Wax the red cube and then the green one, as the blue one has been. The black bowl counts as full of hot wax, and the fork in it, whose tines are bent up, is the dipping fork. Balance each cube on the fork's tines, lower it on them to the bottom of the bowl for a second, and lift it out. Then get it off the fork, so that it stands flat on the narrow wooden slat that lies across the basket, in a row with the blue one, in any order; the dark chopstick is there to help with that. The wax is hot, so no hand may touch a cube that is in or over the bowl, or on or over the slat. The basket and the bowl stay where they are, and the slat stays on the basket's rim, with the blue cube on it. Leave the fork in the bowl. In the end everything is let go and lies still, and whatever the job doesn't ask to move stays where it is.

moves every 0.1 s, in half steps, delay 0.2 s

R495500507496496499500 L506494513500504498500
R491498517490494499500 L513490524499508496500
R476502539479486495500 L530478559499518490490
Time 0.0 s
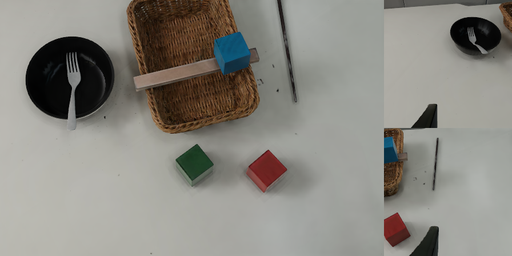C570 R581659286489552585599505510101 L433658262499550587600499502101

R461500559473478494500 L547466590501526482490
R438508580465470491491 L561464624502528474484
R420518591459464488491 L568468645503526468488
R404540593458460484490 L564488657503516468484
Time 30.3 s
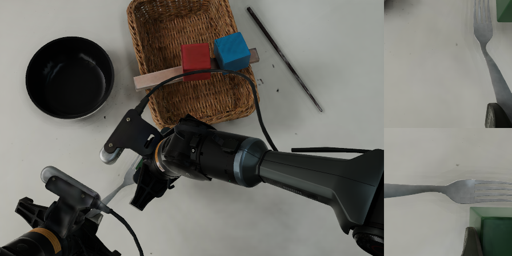C570 R484703310473595516551500586049 L461697288526585545587500450016

R499500494
R499500496
hold
hold
hold
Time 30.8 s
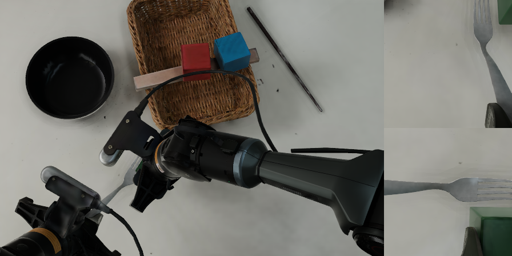C570 R484703309473595516550500587049 L461697288526585545587500450016

hold
R491500505
R484502510
R467504519
R454506526
R458510524502502502490
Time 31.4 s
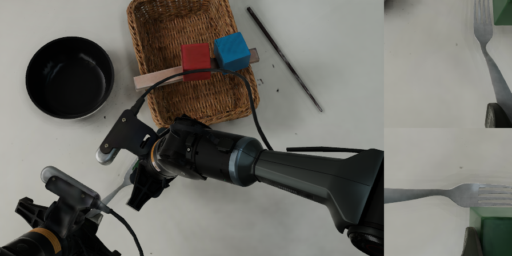C570 R481704311473595515550500587049 L461697288526585545587500450016

R471514520
R486516512
R493512507
R497506506
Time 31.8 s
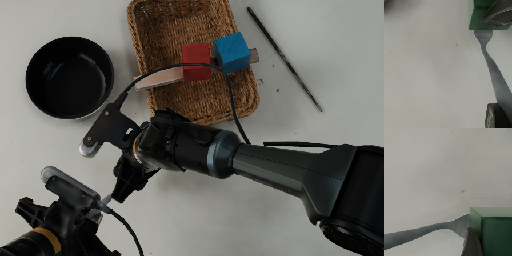C570 R475706313473595515550500587049 L461697288526585545587500450016

R497500506
R497498508
R497498506
R497498506
R497498506
R499498506
R499500504
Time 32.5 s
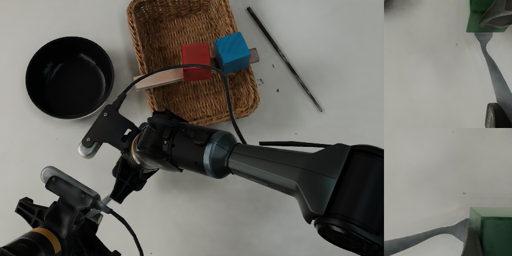C570 R475707313473595516550500587049 L461697288526585545587500450016

hold
hold
hold
hold
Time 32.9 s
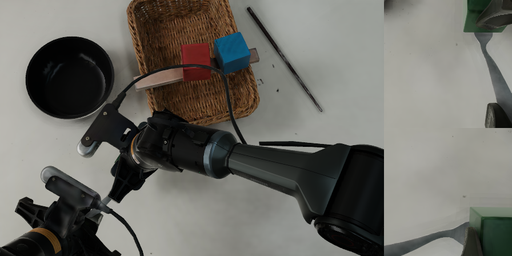C570 R474707314472595516550501586049 L461697288526585545587500450016

R502500500500498498524
R502500500500498498524
R502500500500500498516
hold
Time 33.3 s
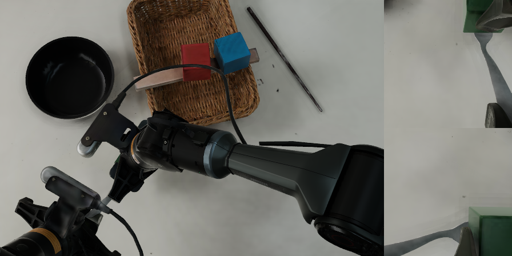C570 R475707314472595516550500586070 L461697287526586545587500450016

L502498502
hold
hold
R507494495
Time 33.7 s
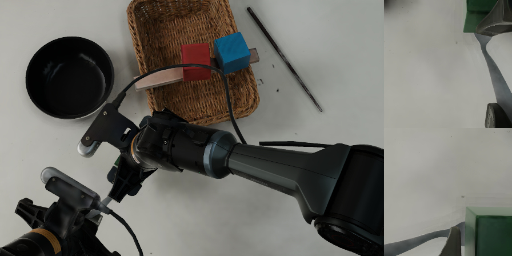C570 R475707314472595516550500586071 L461697287526586544587500450016

R513490492
R535476485
R554462480498502500500
R581456486494506497500 L499492504502498500490
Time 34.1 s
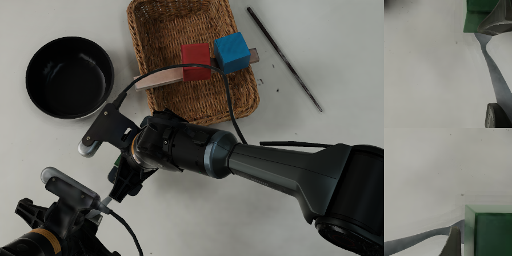C570 R476706313473595516550500586071 L461697287526586544587500450016

R602456495493510495500 L499484508502496500490
R625474516488516488500 L496466516500492498490
R637488532486520486500 L493452523500492498490
R643506547484522484487 L482448540500484500490
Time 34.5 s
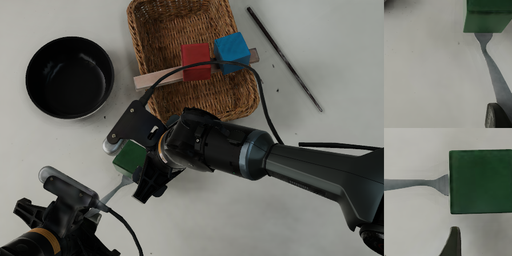C570 R491699313476596515555501584071 L460695288525586545588499453016

R643516555484524484487 L472450554500478500490
R643524559486524486482 L459462575500472500490
R641528561486524486489 L448480591498468500490
R639530561488522488484 L443494603498468502490
